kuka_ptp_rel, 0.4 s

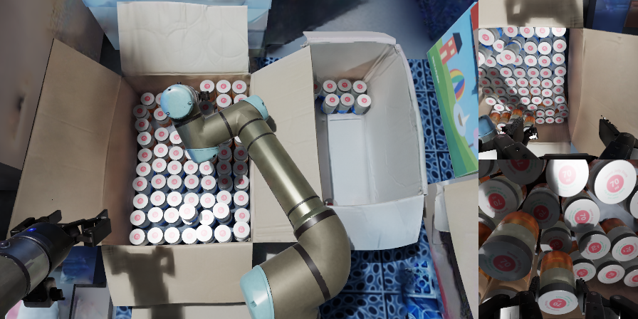R joints 119 -35 48 -132 -100 18, 778 232 140, 48 9 -87, -17 98 0, 45. L joints 73 -127 111 -102 -83 -15, 372 367 441, 48 -1 -88, -1 100 -1, 88. Camera 309 57 1073, 27 1 -96, 2 -100 -1

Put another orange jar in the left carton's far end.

R: GRIP(58.9)
